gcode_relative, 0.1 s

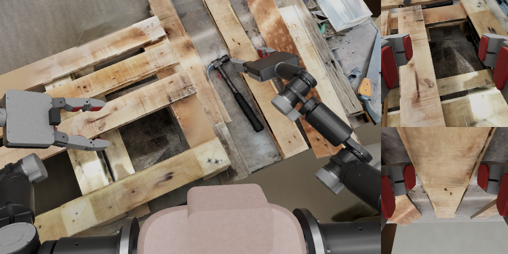R 689 -197 26, 61 22 -76, -31 95 2, 91. L 368 301 243, 10 -76 -64, -99 -12 -2, 106. Camera 34 49 1213, 31 -1 -95, -5 -100 -1

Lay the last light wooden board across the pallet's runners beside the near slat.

T1 G91 G1 X-0.5 Y0.2 Z0.0 A0.0 B0.0 C-0.2 S41.2
